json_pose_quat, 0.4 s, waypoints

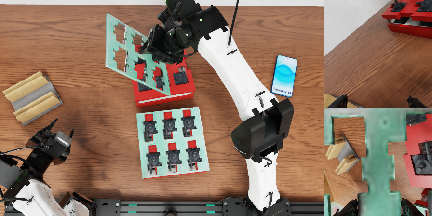R 419 65 233, 10 62 -78, -14 -76 -63, 36. L 227 307 160, 88 -36 -30, -47 -72 -51, 48. Camera 31 31 903, 32 0 -95, -1 -100 0
{"right": {"position": [0.419, 0.065, 0.233], "rotation": [0.333, -0.939, 0.082, -0.026], "gripper": 0.036}, "left": {"position": [0.227, 0.307, 0.160], "rotation": [0.053, -0.715, 0.373, -0.589], "gripper": 0.048}}

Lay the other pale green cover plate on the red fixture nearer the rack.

{"right": {"position": [0.451, 0.030, 0.198], "rotation": [0.173, -0.977, -0.001, -0.126], "gripper": 0.000}, "left": {"position": [0.223, 0.299, 0.158], "rotation": [0.045, -0.703, 0.376, -0.602]}}
